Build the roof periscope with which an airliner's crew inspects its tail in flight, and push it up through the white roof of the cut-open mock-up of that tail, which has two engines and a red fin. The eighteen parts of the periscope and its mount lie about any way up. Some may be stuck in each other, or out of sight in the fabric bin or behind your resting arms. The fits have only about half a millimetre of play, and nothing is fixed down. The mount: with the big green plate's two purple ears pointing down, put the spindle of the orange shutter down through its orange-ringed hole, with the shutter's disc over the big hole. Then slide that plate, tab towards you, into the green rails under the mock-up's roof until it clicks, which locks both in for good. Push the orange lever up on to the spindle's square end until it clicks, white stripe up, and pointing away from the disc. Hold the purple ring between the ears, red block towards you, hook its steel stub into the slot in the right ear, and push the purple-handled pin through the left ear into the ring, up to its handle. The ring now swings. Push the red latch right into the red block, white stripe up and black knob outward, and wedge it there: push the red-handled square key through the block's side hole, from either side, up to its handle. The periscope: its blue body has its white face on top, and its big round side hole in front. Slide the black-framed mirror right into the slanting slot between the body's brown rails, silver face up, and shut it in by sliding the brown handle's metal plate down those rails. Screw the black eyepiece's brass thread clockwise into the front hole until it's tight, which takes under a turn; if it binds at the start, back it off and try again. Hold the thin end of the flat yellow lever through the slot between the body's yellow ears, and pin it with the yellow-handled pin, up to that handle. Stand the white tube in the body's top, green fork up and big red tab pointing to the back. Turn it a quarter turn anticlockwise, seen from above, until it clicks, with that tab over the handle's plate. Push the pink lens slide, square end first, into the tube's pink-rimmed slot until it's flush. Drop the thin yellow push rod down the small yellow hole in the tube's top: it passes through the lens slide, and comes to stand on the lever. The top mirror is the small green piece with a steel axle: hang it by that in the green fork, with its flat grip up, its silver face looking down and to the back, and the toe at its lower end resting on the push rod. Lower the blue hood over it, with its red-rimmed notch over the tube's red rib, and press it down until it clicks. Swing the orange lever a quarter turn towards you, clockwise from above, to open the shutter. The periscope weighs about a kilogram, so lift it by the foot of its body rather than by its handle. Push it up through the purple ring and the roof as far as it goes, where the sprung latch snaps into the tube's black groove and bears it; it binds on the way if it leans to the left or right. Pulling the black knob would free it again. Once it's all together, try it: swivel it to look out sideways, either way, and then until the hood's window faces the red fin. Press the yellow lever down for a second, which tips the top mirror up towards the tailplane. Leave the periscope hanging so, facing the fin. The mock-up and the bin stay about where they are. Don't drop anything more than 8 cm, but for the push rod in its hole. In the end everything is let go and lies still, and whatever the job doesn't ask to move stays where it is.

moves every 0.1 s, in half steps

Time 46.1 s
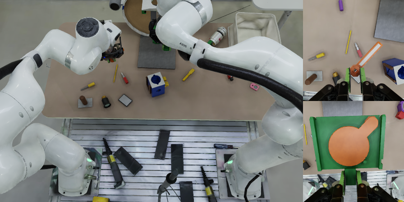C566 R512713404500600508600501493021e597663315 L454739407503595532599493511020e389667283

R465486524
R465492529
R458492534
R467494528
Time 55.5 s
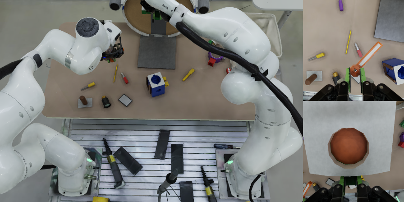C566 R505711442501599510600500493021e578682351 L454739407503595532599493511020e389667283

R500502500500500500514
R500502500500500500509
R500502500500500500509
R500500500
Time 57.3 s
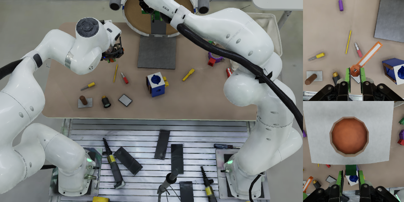C566 R504708436501599510600500491030e580679347 L454739407503595532599493511020e389667283

R506484440487518511505
R512500452483524517500
R510504458483528520500
R510506458483530520500
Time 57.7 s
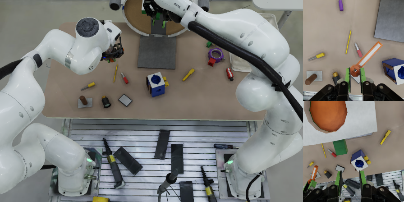C566 R506707426490600500596509472035e587672339 L454739407503595532599493511020e389667283

R509508457482530519500
R509508457482530519500
R511506461481528520500
R512504462482530519500
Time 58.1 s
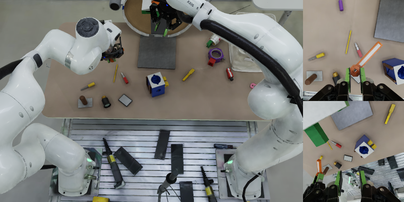C566 R508708418476597490585516450035e594667330 L454739407503595532599493511020e389667283

R512502462480530518500
R512500462480530515500
R513498465478530514500
R516494470476528510500
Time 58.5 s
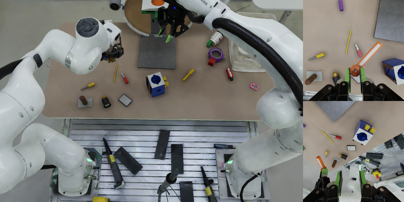C566 R511708411464592483570514430035e599664322 L454739407503595532599493511020e389667283

R517492473474528509500
R519488480472526502500
R522486483471526499500
R516486487470524498500
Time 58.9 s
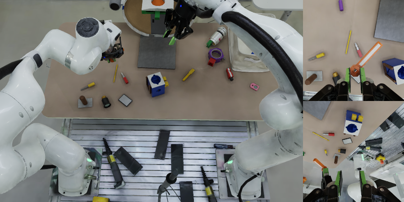C566 R515706407459587472554498416035e600664321 L454739407503595532599493511020e389667283

R513490492468524500500
R507502493468522500500
R502508494468522500500
R497516493470524501500
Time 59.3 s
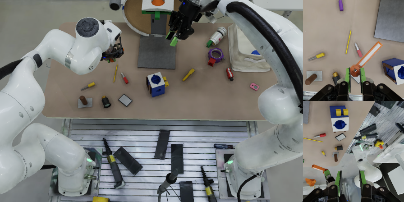C566 R517707405456581462540480411035e600664324 L454739407503595532599493511020e389667283

R495522494469526502500
R491528496470526504500
R487532498470526504500
R488532499470524501500
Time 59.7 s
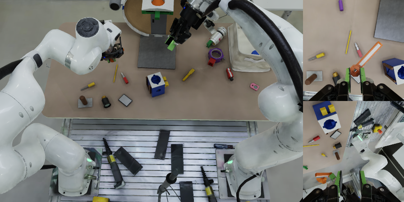C566 R516714404446570454521458412035e601665325 L454739407503595532599493511020e389667283

R491530499470524501500
R497524500468522500500
R502522501467520498500
R509518504466516496500
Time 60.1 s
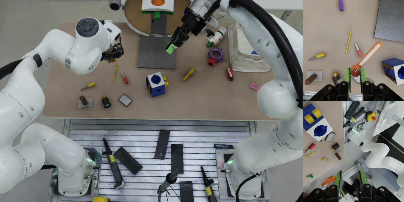C566 R516720404440560447506437422035e601665328 L454739407503595532599493511020e389667283

R513516506465516494500
R509514509463514496500
R505516511464514499500
R491524516464516502500
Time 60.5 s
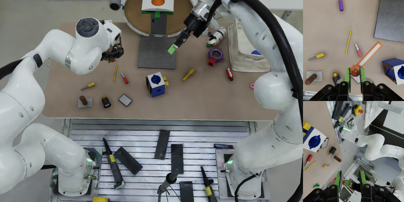C566 R517725405435547440495419441034e601668335 L454739407503595532599493511020e389667283

R483526517466518503500
R473530517466518503500
R469534520467520506500
R465534522468522507500 L525486503498486499490
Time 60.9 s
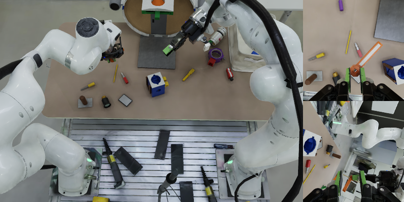C566 R512732408426530440490407465034e600671342 L454738407503595532599492513020e390667284

R463536521470522508500 L553470506498472496490
R475520514484514506500 L548472505497480498490
R472524515483514507500 L545482502496480499490
R464528519475518507500 L548486498494470498490
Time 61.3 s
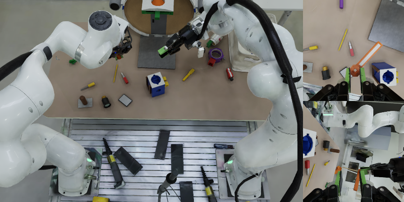C566 R508737411419520444490403479034e600672345 L462734407500595530596491528020e394665288

R470528515480514508500 L550488496496480502490
R468530517481514506500 L550496496495480504490
R465522522475520507500 L546506494495470504490
R454542524469524510500 L566516483496466509490
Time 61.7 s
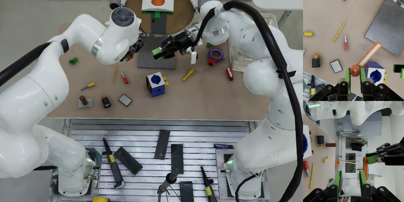C566 R501744414412508453493400498034e598675350 L473734406494596526589493546020e401663294

R452550522469524510500 L564524482496466512490
R472522519484514506500 L529516494498480506490
R491498509 L520516492500484507490
R501488506 L515520489500480510490
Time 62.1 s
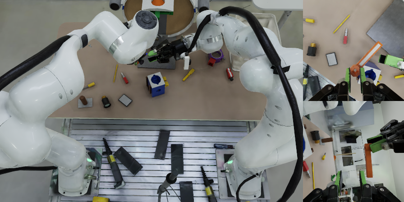C566 R495750416408498461497401512034e596679354 L482739403482596522578501563020e409662303

R502496504 L527528483499480512490
L518514496499488504490
L504508498501492506490
L505510493503492507490
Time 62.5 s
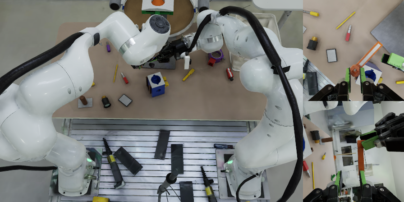C566 R495750417408498461497401512034e597678354 L485743401475595520572505570020e412662308

L513518489501492508490
L508514496499492504490
L504510498499492504490
L506508495502494504490
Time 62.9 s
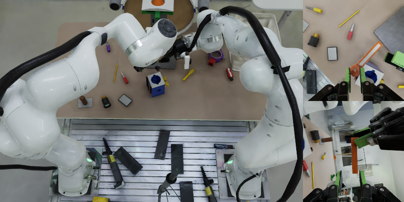C566 R495750417408498461497401512034e597679354 L487746399470594518568507573020e414662312

L507510493501494506490
L505508496499494504490
L503504500
hold
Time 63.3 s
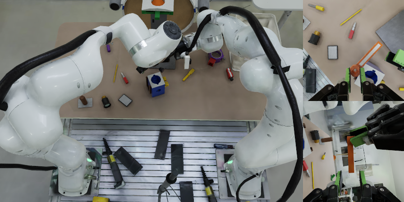C566 R495750417408498461497401512034e597679354 L488747399468593517565509575020e416662314

hold
hold
hold
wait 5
R486500492501498491500
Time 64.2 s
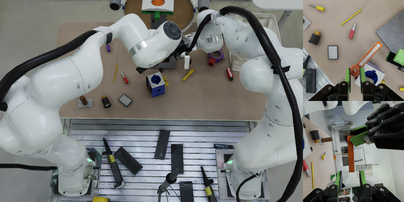C566 R495750417408498461497401512034e596678354 L487747399468593517565509575020e416662314

R475498487504498483500
R468496482504496481500
R483494490503498490500
R492504494502500494500
